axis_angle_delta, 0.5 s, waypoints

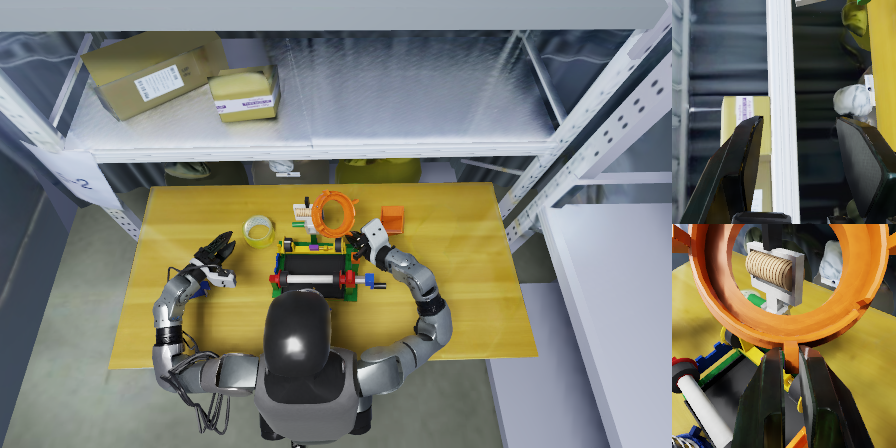R 335 -93 249, 63 68 -37, 69 -71 -14, 7. L 321 211 251, 81 -57 -12, -10 6 -99, 42. Camera -82 -38 1116, 46 -2 -89, 0 -100 2

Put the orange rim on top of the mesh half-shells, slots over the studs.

right position: 1.8 4.4 1.9; rotation: -0.26 -0.30 0.92 13.5; gripper: 0.0
left position: 0.7 -3.2 1.9; rotation: 0.61 -0.77 -0.17 15.0; gripper: 4.2
